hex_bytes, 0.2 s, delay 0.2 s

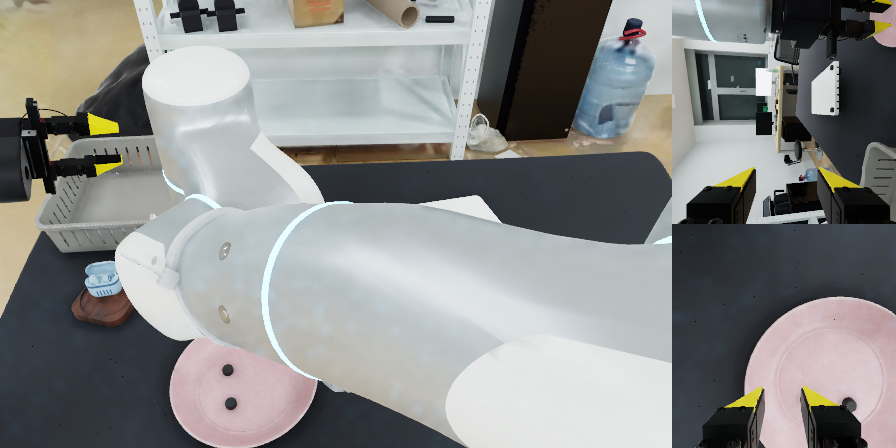R -141 625 461, -1 100 0, 32 1 -95, 27. L -311 446 622, 93 17 33, -17 98 -5, 46. Camera 704, -1 70 72, 100 1 0

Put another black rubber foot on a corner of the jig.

7A5851865800800800AF680080080080080080075F
